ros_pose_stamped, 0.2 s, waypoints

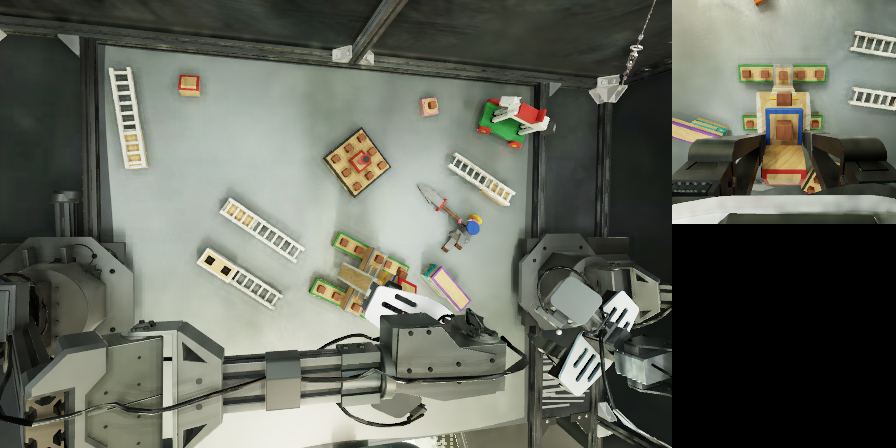R -34 -269 199, -1 2 -100, -74 68 2, 43. L 14 -24 177, 1 1 -100, 44 90 1, 31. Camera 144 198 711, -3 -24 -97, 1 -97 24
right_pose: {position: {x: -0.0336, y: -0.2689, z: 0.1992}, orientation: {x: 0.401, y: -0.916, z: -0.010, w: 0.001}}
right_gripper: {position: 0.0434}
left_pose: {position: {x: 0.0144, y: -0.0245, z: 0.1768}, orientation: {x: 0.227, y: 0.974, z: 0.007, w: 0.003}}
left_gripper: {position: 0.0312}

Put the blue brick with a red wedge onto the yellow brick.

right_pose: {position: {x: -0.0340, y: -0.2688, z: 0.1994}, orientation: {x: 0.402, y: -0.916, z: -0.012, w: -0.003}}
right_gripper: {position: 0.0444}
left_pose: {position: {x: 0.0147, y: -0.0241, z: 0.1612}, orientation: {x: 0.223, y: 0.975, z: 0.008, w: 0.003}}
left_gripper: {position: 0.0000}
